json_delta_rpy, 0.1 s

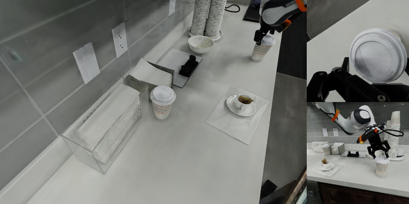R 558 -414 121, -7 -43 -90, 13 89 -44, 87. Camera 271 601 576, 51 -43 -74, -64 -77 1

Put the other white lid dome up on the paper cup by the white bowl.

{"arm": {"position": {"x": 1.3, "y": 7.2, "z": 15.3}, "rotation": {"roll": -0.8, "pitch": 0.0, "yaw": 0.1}, "grip": 1.00}}
